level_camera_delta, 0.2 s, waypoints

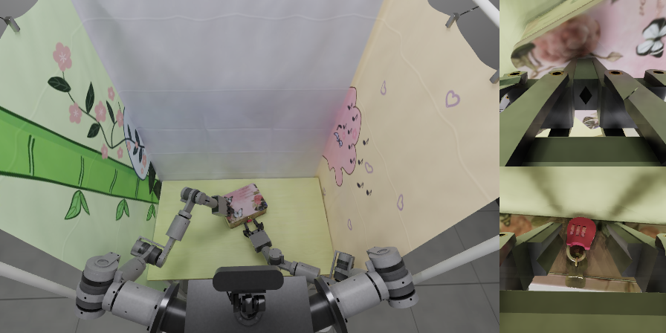R 23 1520 627, -34 46 82, -91 8 -41, 44. L -81 1445 666, 36 90 24, -8 -22 97, 0. Camera 1547, 1 83 56, 100 -1 0

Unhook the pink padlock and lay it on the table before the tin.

R499501502499500500503 L500500500500500500501
